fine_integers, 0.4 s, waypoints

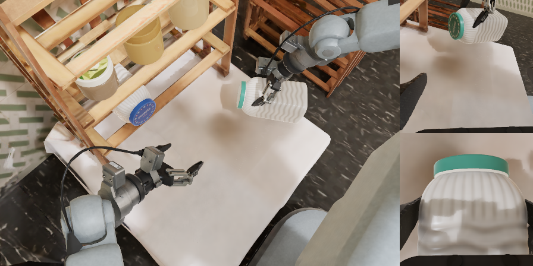R 402 -312 132, 37 29 -88, 52 -85 -6, 98. L 402 1 241, -9 -88 -47, -96 -6 29, 100. Camera 179 222 1057, 26 -32 -91, -77 -63 0
40196,-31172,13203,-27745,-7658,-6599,9813,40184,62,24051,16703,-13241,6955,9975

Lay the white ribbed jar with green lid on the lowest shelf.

39055,-25585,20843,-24392,-13394,-6027,5730,38095,-3416,25237,15609,-9289,6529,9994
